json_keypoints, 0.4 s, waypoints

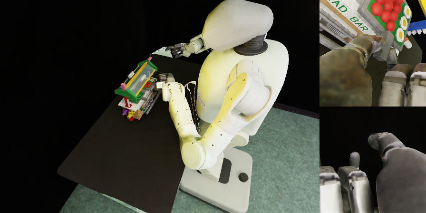R 488 -404 183, 84 54 -5, -32 58 75, 26, tips -32 -79 199, -28 -110 198, -15 -76 100, 4 -80 92, 22 -87 79. L 425 -21 178, 90 -14 -42, -10 -99 11, 12, tips -29 94 190, -30 113 190, -12 79 98, 5 80 91, 24 86 80. Camera 148 690 863, 22 -61 -76, -94 -34 0
{"right": {"points": [387.0, -468.5, 189.1, 495.7, -417.7, 165.7, 480.6, -390.8, 200.5], "thumb": [-31.6, -79.0, 198.9], "index": [-27.7, -109.9, 198.3], "middle": [-15.5, -75.8, 99.6], "ring": [3.7, -80.2, 92.2], "little": [22.1, -87.1, 79.2]}, "left": {"points": [317.5, -4.1, 228.0, 423.6, -36.5, 179.4, 426.8, -5.2, 175.9], "thumb": [-29.5, 93.9, 190.0], "index": [-29.8, 113.2, 190.3], "middle": [-12.2, 79.2, 97.7], "ring": [5.3, 80.2, 91.3], "little": [24.5, 85.7, 80.5]}}

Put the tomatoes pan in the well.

{"right": {"points": [387.0, -468.4, 189.0, 495.9, -418.1, 164.9, 480.2, -390.1, 201.1], "thumb": [-31.5, -79.3, 198.8], "index": [-27.4, -109.1, 198.0], "little": [22.0, -87.3, 79.1]}, "left": {"points": [331.8, -5.8, 225.0, 438.4, -32.8, 176.0, 440.5, -13.0, 173.7], "thumb": [-29.6, 93.6, 190.2], "index": [-29.8, 113.1, 190.2], "middle": [-12.3, 79.3, 97.6], "ring": [5.3, 80.3, 91.1]}}
